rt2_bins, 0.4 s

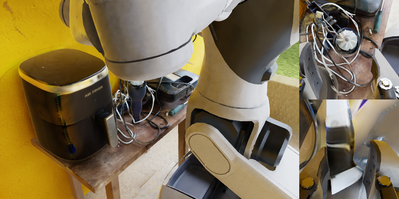R 465 -234 179, 62 27 -74, 40 -92 0, 38. L 304 187 376, 26 -81 -53, -95 -30 -1, 56. Camera -204 737 619, 52 -68 -52, -80 -61 0

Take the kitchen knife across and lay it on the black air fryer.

0 125 132 140 128 130 135 255 128 128 128 128 128 128 144
